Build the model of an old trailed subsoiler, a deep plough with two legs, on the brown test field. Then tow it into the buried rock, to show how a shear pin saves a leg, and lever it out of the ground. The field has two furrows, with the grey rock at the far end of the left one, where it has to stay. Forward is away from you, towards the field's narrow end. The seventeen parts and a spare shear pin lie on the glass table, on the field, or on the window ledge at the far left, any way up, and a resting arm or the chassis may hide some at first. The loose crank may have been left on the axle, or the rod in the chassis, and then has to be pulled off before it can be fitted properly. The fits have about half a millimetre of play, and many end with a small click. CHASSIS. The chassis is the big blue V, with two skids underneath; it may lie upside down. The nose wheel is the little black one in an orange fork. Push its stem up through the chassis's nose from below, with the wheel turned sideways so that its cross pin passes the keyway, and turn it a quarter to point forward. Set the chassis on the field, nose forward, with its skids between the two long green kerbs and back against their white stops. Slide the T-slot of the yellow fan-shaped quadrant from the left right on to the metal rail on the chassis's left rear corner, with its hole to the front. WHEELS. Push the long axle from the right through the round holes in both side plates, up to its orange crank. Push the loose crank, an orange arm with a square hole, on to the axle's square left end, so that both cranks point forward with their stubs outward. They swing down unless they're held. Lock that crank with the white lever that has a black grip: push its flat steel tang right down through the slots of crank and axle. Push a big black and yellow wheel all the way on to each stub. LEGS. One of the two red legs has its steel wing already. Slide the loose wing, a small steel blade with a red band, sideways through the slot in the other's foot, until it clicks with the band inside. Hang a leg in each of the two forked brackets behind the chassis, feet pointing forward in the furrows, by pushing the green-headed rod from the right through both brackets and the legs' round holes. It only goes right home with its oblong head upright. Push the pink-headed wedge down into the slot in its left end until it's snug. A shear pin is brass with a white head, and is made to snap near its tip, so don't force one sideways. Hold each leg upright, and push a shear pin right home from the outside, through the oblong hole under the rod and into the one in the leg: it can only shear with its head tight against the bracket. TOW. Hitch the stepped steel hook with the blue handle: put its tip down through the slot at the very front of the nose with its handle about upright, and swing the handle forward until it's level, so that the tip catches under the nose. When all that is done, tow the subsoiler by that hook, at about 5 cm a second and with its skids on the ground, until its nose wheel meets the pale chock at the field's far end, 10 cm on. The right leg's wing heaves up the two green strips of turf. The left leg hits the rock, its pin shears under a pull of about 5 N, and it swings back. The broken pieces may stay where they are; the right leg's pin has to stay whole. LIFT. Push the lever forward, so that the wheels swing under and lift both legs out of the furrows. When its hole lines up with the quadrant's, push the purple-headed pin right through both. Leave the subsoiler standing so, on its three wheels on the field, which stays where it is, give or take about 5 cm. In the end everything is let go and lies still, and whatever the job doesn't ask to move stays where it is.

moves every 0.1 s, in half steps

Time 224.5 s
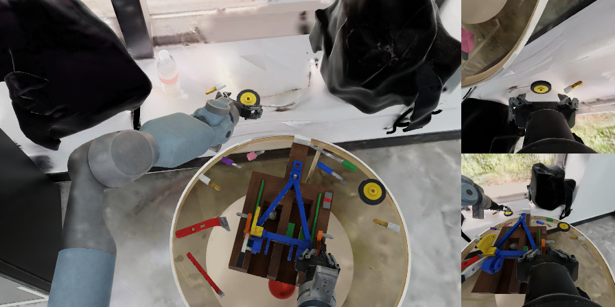C567 R548768312518566573597501476009e609670247 L509798424531569566409501542094e442684324

L503514507
L505512507500498500500
L503512507
L502512506
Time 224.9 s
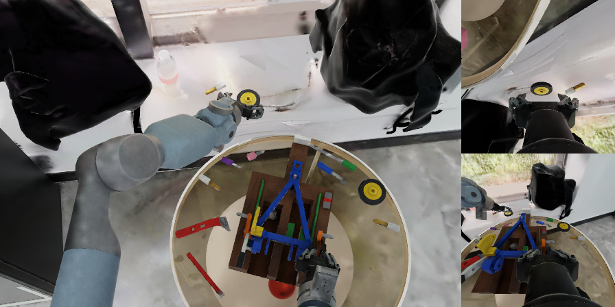C567 R548768312518566573597501476009e609670247 L510801425530569566409501541094e444687324

L502514506
L503514507
L503514507502498499500
L501512508
